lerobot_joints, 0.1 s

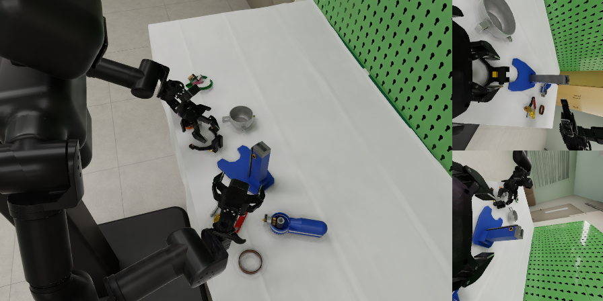R joints 10 -31 13 -106 -27 12 39, 428 -102 166, 49 85 -20, 84 -52 -14, 105. L joints 17 42 -16 -104 18 11 -29, 388 176 49, 53 -69 -50, -79 -61 0, 61. Camera 242 -662 1050, 14 60 -79, 97 -23 0
{"right_j1.pos": 9.9, "right_j2.pos": -31.1, "right_j3.pos": 13.1, "right_j4.pos": -106.3, "right_j5.pos": -26.8, "right_j6.pos": 11.7, "right_j7.pos": 39.3, "right_grip.pos": 100, "left_j1.pos": 16.6, "left_j2.pos": 42.4, "left_j3.pos": -16.2, "left_j4.pos": -103.8, "left_j5.pos": 18.1, "left_j6.pos": 10.7, "left_j7.pos": -29.4, "left_grip.pos": 58}

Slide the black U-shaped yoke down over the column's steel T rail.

{"right_j1.pos": 9.9, "right_j2.pos": -31.1, "right_j3.pos": 13.1, "right_j4.pos": -106.3, "right_j5.pos": -26.8, "right_j6.pos": 11.7, "right_j7.pos": 39.3, "right_grip.pos": 100, "left_j1.pos": 13.4, "left_j2.pos": 39.9, "left_j3.pos": -18.5, "left_j4.pos": -101.4, "left_j5.pos": 16.7, "left_j6.pos": 11.2, "left_j7.pos": -29.2, "left_grip.pos": 58}
